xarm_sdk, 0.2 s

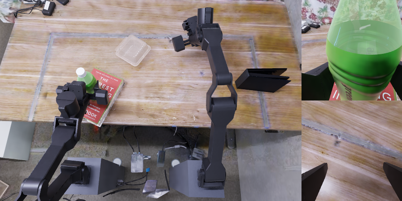R 599 -185 101, 57 19 -80, 37 -93 5, 85. L 345 226 149, 94 -7 -34, -8 -100 0, 59. Camera 3 -24 882, 35 1 -94, 2 -100 0
right.set_servo_cartesian([598.9, -185.4, 100.8, 176.7, -36.7, 24.0])
right.set_gripper_position(837)
left.set_servo_cartesian([345.3, 225.7, 149.3, 179.9, -69.8, -4.4])
left.set_gripper_position(586)

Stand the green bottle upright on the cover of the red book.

right.set_servo_cartesian([598.8, -185.4, 100.8, 176.7, -36.6, 24.0])
right.set_gripper_position(841)
left.set_servo_cartesian([345.2, 225.6, 149.0, 179.9, -69.8, -4.4])
left.set_gripper_position(849)
